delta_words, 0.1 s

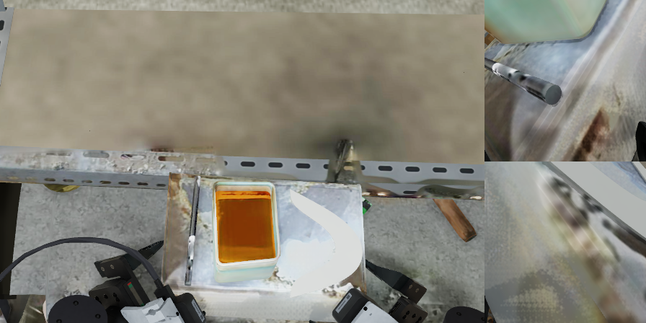R 181 889 318, -56 35 75, 56 -50 66, 98. L -28 860 321, 61 33 72, 51 53 -67, 98. Camera 1119, 5 87 50, 100 -6 0

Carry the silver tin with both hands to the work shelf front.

R left 35 down 12 near 20 tipaway 5 ccw 11 tipleft 2 L right 15 down 23 near 15 tipaway 3 cw 7 tipright 2
